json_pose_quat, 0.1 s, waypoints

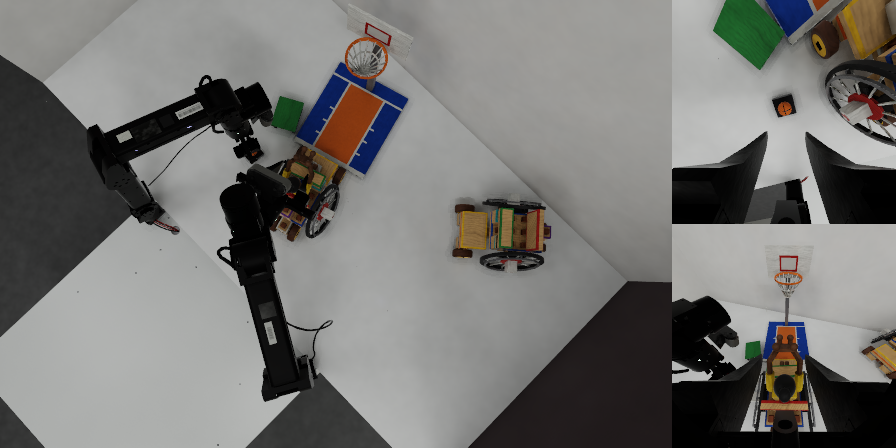R 327 31 309, 82 25 -52, 29 -96 -1, 57. L 314 218 128, -3 -2 -100, -35 -94 3, 47. Camera 244 -179 1233, 8 7 -99, 71 -70 0
{"right": {"position": [0.327, 0.031, 0.309], "rotation": [0.074, -0.862, -0.124, -0.486], "gripper": 0.057}, "left": {"position": [0.314, 0.218, 0.128], "rotation": [0.011, 0.984, -0.178, -0.015], "gripper": 0.047}}

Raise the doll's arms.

{"right": {"position": [0.329, 0.031, 0.308], "rotation": [0.072, -0.862, -0.122, -0.487]}, "left": {"position": [0.316, 0.219, 0.082], "rotation": [0.003, 0.985, -0.172, -0.001], "gripper": 0.046}}
